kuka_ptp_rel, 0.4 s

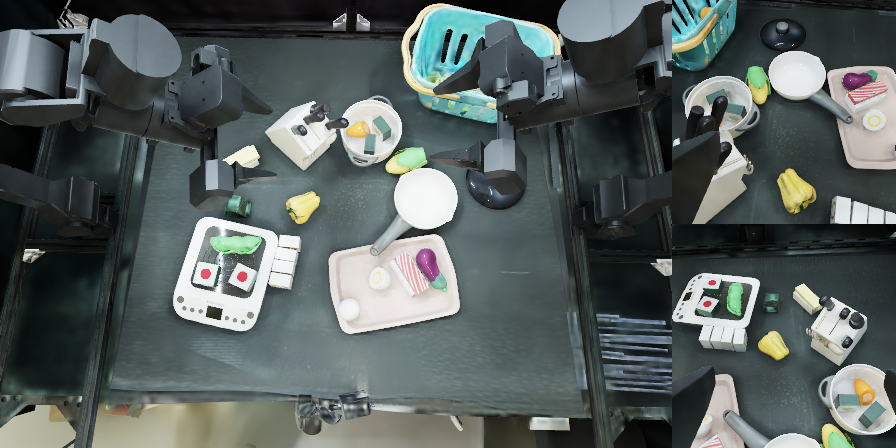R joints 0 71 82 -49 0 0, 38 -109 317, 8 78 -62, 99 -10 0, 86. L joints 0 71 75 -45 -1 -1, 29 109 285, 7 -76 -64, -100 -9 0, 86. Camera -212 20 767, 27 0 -96, 0 -100 0

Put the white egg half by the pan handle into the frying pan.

R: PTP_REL {A1 8.64, A2 7.14, A3 1.09, A4 -3.99, A5 6.57, A6 8.68}
R: GRIP(78.1)
L: PTP_REL {A1 0.02, A2 -7.27, A3 -2.20, A4 -5.04, A5 0.00, A6 -0.01}
